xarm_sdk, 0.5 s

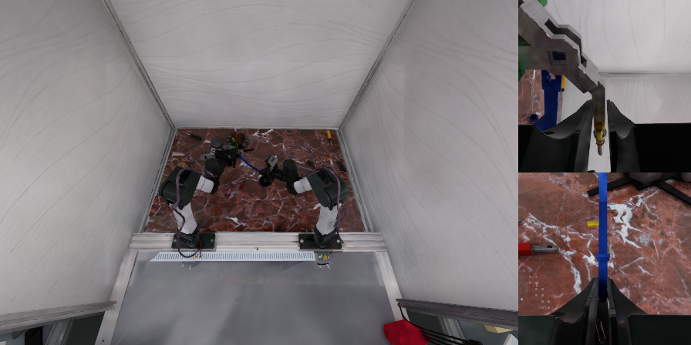R 360 -23 69, 49 84 -25, 87 -50 3, 8. L 433 116 173, 94 -35 3, -1 4 100, 10. Camera -178 4 964, 51 -1 -86, 0 -100 1
right.set_servo_cartesian([360.0, -23.0, 68.7, 173.0, -75.7, 67.0])
right.set_gripper_position(75)
left.set_servo_cartesian([432.9, 115.6, 172.6, 88.4, 2.0, 69.8])
left.set_gripper_position(100)

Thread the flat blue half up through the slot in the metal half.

right.set_servo_cartesian([363.5, -22.6, 83.2, 172.5, -76.7, 67.8])
right.set_gripper_position(0)
left.set_servo_cartesian([433.0, 115.8, 172.6, 88.4, 2.0, 69.8])
left.set_gripper_position(0)
